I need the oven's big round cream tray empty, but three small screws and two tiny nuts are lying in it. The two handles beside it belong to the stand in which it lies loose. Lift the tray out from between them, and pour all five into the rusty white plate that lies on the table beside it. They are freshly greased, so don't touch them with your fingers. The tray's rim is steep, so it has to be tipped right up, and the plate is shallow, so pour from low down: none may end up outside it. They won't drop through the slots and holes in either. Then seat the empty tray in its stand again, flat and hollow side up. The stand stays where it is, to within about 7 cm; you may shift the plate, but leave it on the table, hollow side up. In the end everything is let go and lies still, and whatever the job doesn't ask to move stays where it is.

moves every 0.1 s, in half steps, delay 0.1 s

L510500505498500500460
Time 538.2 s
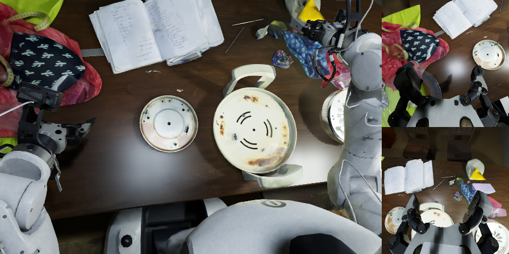C572 R607635358485556582598497520121e639651253 L463666297516558580598502479121e476652176

L519502510494500498460
L542502521490502495460
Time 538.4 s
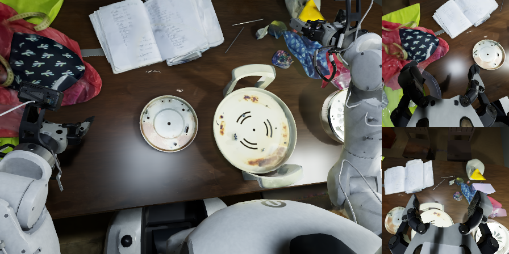C572 R607635358485556582598497520121e639651253 L464666297516560579598501479099e476653177

L558502529487502493460
L568500530487502493460
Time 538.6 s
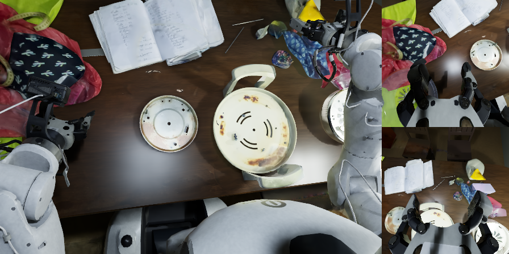C572 R607635358485556582598497520121e639651253 L468667299517563575598498479071e475654180

L568498530487502493460
L572500526487502493475e468506550
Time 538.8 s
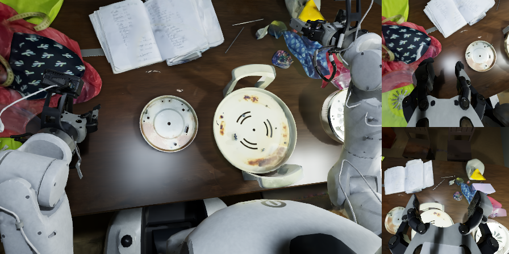C572 R607635358485556582598497520121e639651253 L474668302519567572598494479041e474656185

L570502526487502493488e460502551
L571510518484504495500
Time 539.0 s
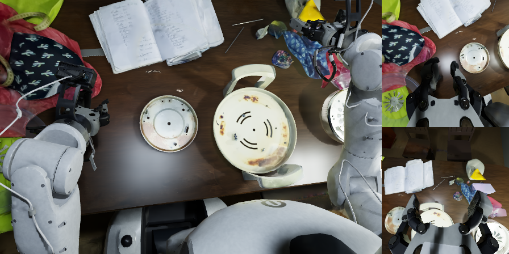C572 R607635358485556582598497520121e639651253 L481668304521570568598490480024e472657190

L571508518484504495500
L573506518485502493500e473500558
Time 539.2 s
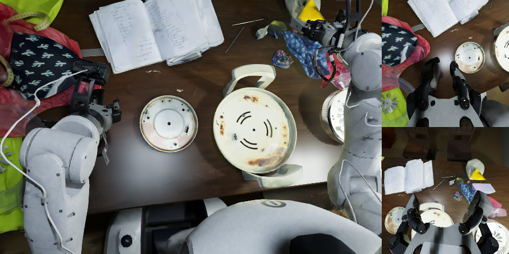C572 R607635358485556582598497520121e639651253 L488669306523574564597487480023e470657196

L573506516487502493500e465494557
L569510512486504495500
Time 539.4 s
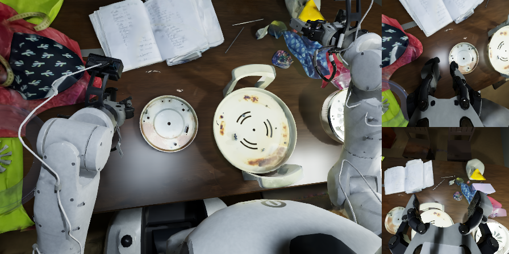C572 R607635358485556582598497520121e639651253 L495670307525576559597483481023e468657201

L571510510484502495500
L571510510485502493500e491496557
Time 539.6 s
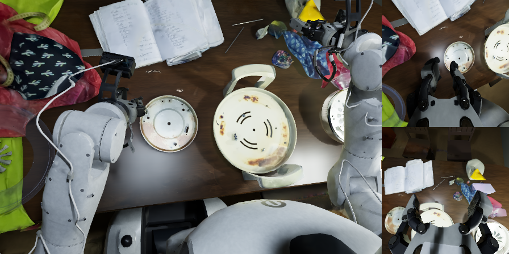C572 R607635358485556582598497520121e639651253 L502672308527579555596480481023e467657206

L574510508487502493500e481490557
L566514505486502497500
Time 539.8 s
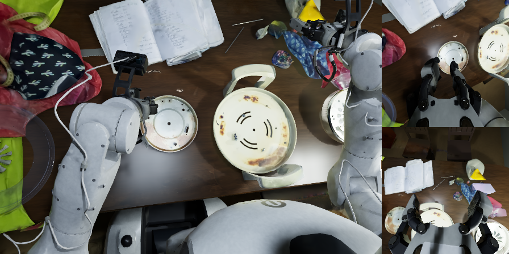C572 R607635358485556582598497520121e639651253 L510673309530581550596476483023e467657212

L570514504486502495500
L572514504489502493500
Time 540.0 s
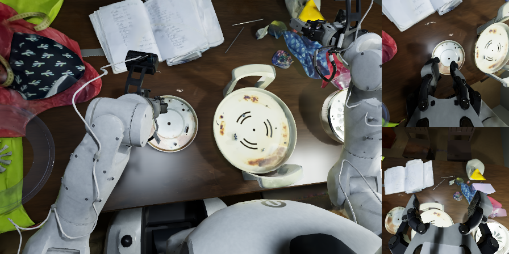C572 R607635358485556582598497520121e639651253 L516674309531583546595474484023e467657217

L572516502486502495500e498490550
L572518500486502495500e500488550
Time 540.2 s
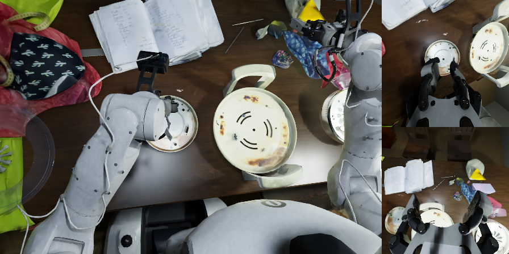C572 R607635358485556582598497520121e639651253 L524676309533585542594470485023e467656221

L566518501488502497500
L566520497488502495500
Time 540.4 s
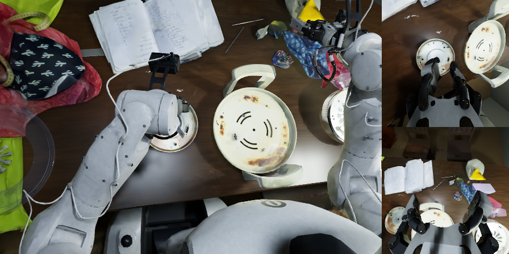C572 R607635358485556582598497520121e639651253 L530678309535586538594468486023e468655226

L569522496488502495500e515494537
L567526495488500495500e509490539
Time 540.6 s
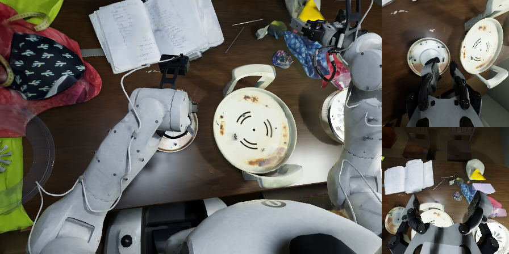C572 R607635358485556582598497520121e639651253 L537680308537587534593466487023e471655229

L562526497490500497500
L563530493490502497500
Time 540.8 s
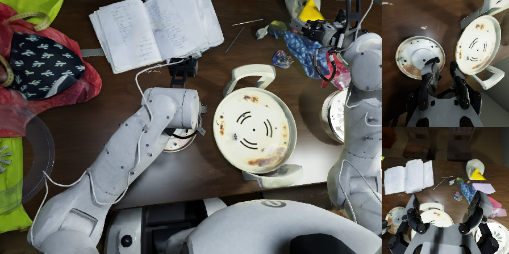C572 R607635358485556582598497520121e639651253 L544683308538587530593464489023e472655233

L565532493490502495500
L538520497494500498500e506494521
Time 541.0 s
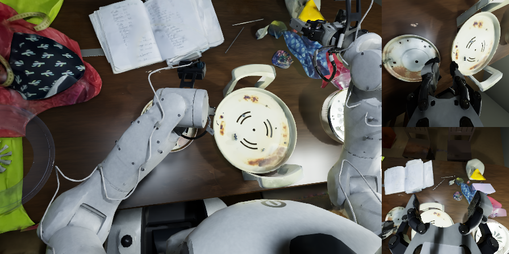C572 R607635358485556582598497520121e639651253 L550686307539588527592462489023e476655234

L530520496496500498500e499492518
L526526500498500502500
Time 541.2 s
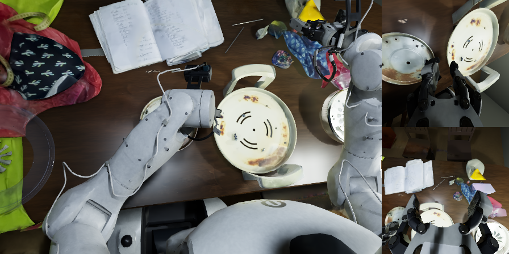C572 R607635358485556582598497520121e639651253 L554688307541588525591460490023e477655236

L533530493494500500500
L522516496
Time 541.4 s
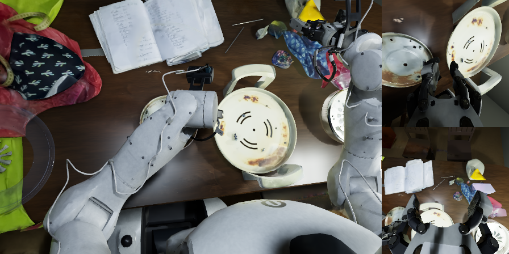C572 R607635358485556582598497520121e639651253 L557690306540588524591461491023e478655237

L512516499
L512518497e498498506
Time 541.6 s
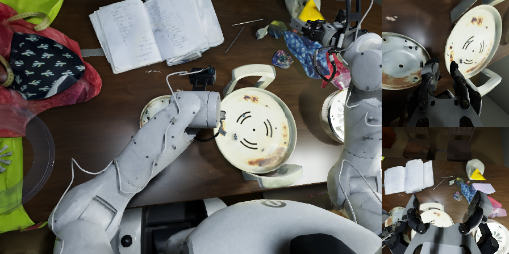C572 R607635358485556582598497520121e639651253 L559692306541588524591460491023e480655237

L514520495e498496506
L506516500
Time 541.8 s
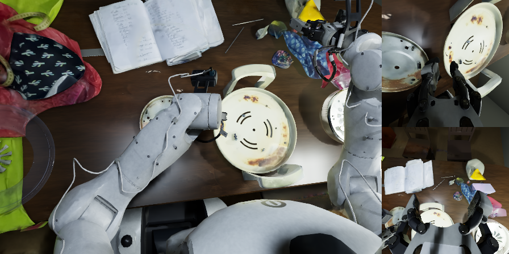C572 R607635358485556582598497520121e639651253 L560694306541588523591460491023e480655237

L506512500
L508510499
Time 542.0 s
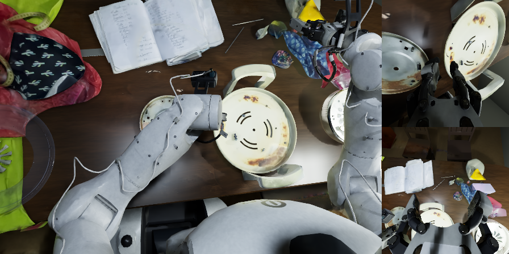C572 R607635358485556582598497520121e639651253 L561695306541588523591460491023e480655237

L508510497498502498500
L506512496
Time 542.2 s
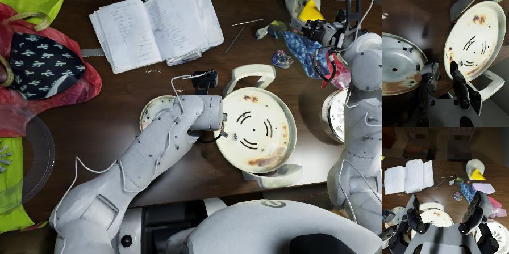C572 R607635358485556582598497520121e639651253 L561696306541588523591460491023e480655237

L506510498
L506506498
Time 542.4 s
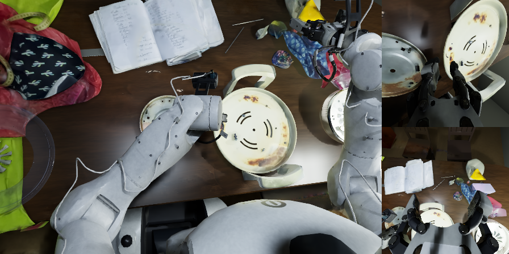C572 R607635358485556582598497520121e639651253 L562697306541588523591460491023e481655237

L504504500
hold
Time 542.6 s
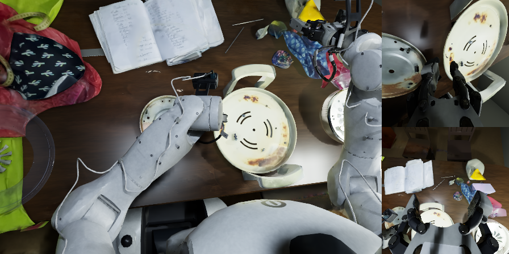C572 R607635358485556582598497520121e639651253 L562698306541588522591459491023e481655237

hold
hold
